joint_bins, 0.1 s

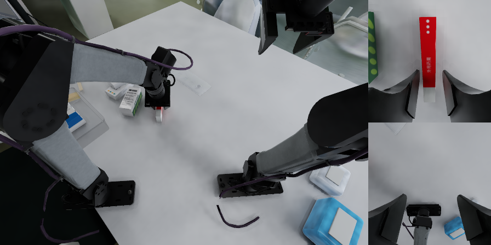R joints -11 85 110 -88 -4 -9, 271 -273 319, 46 -1 -89, -2 -100 0, 87. L joints -33 100 59 -26 -13 -26, 314 56 40, 45 -2 -89, -6 -100 -1, 38. Camera -83 -2 552, 52 -6 -85, -7 -100 3

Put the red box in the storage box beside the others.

128 128 128 128 128 128 255 128 128 128 128 128 128 110
